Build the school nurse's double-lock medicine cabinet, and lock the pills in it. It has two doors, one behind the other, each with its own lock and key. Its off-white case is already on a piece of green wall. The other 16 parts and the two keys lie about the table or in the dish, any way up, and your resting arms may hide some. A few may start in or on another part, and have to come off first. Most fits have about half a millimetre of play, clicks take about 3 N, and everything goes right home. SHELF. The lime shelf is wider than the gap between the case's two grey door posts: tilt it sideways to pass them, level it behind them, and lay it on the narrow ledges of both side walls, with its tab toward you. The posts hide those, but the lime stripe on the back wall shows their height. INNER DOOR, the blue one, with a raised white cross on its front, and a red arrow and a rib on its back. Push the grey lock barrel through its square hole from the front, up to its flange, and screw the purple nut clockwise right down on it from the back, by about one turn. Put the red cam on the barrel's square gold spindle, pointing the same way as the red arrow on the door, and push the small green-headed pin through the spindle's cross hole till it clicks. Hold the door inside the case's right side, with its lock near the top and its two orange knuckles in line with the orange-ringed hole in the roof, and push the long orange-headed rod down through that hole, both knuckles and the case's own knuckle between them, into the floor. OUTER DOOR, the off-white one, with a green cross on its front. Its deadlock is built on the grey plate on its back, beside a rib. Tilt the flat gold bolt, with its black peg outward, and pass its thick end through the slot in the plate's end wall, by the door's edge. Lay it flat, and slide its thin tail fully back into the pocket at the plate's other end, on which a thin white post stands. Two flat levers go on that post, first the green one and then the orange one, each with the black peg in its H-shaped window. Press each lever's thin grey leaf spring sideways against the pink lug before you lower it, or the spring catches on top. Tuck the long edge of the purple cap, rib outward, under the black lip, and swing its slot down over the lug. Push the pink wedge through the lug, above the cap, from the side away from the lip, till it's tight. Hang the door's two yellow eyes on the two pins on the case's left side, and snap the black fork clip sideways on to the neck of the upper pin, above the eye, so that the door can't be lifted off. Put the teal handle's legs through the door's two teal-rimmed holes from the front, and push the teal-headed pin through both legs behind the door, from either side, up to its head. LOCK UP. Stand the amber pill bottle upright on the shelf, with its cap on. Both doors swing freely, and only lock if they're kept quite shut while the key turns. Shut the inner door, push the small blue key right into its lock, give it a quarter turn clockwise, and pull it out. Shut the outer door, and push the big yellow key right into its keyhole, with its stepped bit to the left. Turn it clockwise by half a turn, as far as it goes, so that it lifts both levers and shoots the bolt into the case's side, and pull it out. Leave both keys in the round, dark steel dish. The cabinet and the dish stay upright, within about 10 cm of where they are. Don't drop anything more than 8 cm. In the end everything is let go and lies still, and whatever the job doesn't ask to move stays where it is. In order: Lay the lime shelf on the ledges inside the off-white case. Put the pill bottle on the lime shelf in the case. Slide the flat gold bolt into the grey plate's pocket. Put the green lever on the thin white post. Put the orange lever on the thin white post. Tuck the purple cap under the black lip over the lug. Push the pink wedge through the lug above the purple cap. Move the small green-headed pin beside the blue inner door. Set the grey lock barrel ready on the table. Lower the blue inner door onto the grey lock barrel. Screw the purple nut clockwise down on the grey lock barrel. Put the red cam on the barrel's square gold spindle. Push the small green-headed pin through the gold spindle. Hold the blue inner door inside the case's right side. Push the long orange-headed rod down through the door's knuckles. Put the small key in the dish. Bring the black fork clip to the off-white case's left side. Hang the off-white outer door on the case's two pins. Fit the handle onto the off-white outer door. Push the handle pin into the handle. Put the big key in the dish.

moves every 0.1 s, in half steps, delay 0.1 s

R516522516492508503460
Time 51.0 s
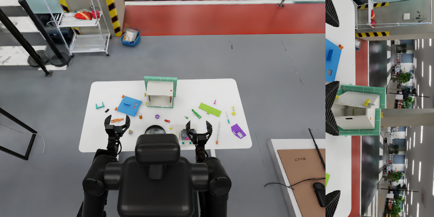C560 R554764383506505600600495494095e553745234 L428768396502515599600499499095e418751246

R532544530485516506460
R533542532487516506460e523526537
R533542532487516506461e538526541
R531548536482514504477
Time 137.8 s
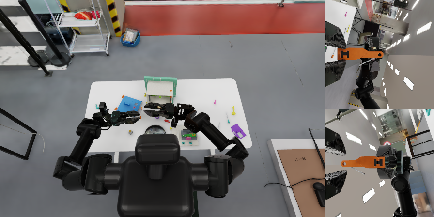C560 R471735384401486502501473404029e589742314 L466752379599489502499472404022e385741294

R484496498
R490498499500500500470
R496498499500500500470
R498498500500500500480
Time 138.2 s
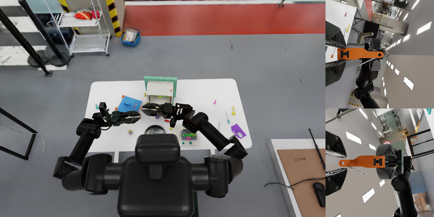C560 R469735384401486502502473404017e588743315 L466752379599489502499472404022e385741294

R498498500500500500487
R498498500502500500487
R498498500502502500487
hold
hold
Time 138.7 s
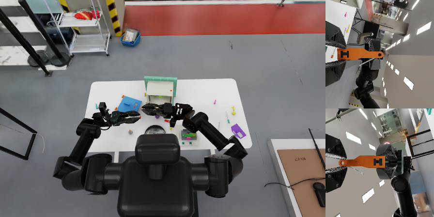C560 R469735384401487502501474404013e588743315 L466752379599489502499472404022e385741294

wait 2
L500498500
hold
L500498500500500500514
L500498500500500500511
L500500500500500500509
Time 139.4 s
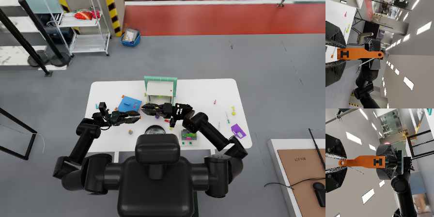C560 R468735384401487503501474403013e588743315 L466751379599489502499472404026e385741294

L498502500
hold
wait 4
L478502499
L462504499
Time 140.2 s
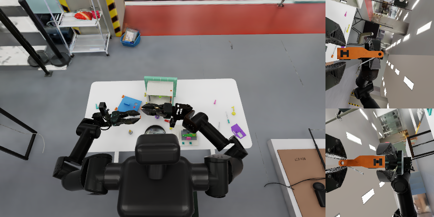C560 R468735384401487503501474403013e588743315 L465752379599489502499472404031e385741294

L468504500
L476504499
L475502497
L476502499
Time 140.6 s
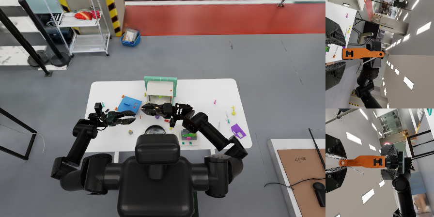C560 R468735384401487503501474403013e588743315 L459752379599489502499472404032e384739293

L480502499
L484502498
L486502498
L486502498
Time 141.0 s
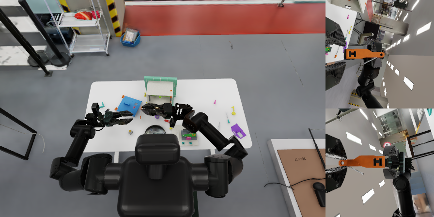C560 R468735384401487503501474403013e588743315 L455753379599489503499472404032e383739293

L486502498
L490500499
L496500499
hold
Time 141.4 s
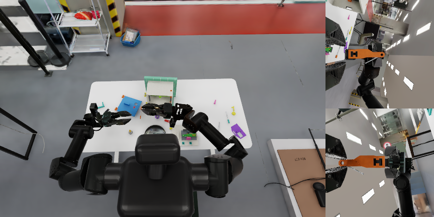C560 R468735384401487503501474403013e588743315 L452753378599489503500472404032e382738293

hold
hold
R499470496 L510506499500502502540
R501440492 L518512498503502506540
R501422490 L526516496503500506540
